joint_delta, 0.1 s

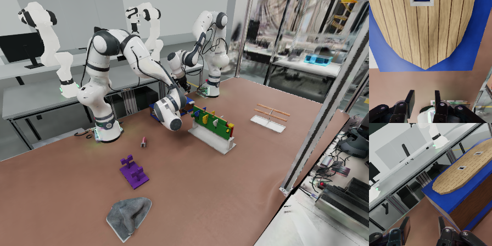R joints 43 20 -12 -133 46 87 -130, 150 -211 147, -91 23 -34, 38 77 -51, 44. L joints -92 1 4 -136 0 110 2, 18 167 163, -2 46 -89, -100 -2 1, 30. Camera 1050 -716 775, -63 52 -58, 64 77 0

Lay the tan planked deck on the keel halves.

R501495500498500500503501 L497506501505502500496499
